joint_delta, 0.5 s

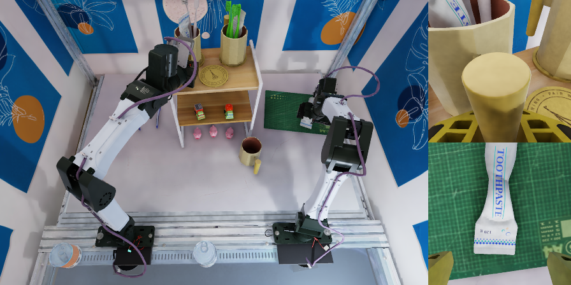R joints -13 115 84 -34 2 4, 463 -424 73, 40 -12 -91, -30 -95 0, 76. L joints -31 95 104 -29 -10 -4, 443 65 400, 87 -34 -35, -36 -93 0, 19. Camera -164 -7 960, 50 0 -87, -2 -100 -1

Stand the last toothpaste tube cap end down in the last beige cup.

R500500500500500500501 L508487462552534515481
